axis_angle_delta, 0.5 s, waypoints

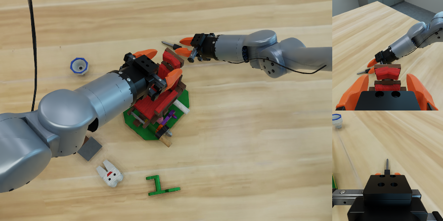R 552 -71 21, 42 70 -58, 86 -51 0, 26. L 392 -16 247, 59 -61 -53, -72 -69 0, 55. Camera 138 1 756, 30 -2 -95, -8 -100 0

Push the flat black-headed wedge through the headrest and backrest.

right position: 0.3 0.5 -0.8
left position: -0.2 0.2 0.2; gripper: 5.6
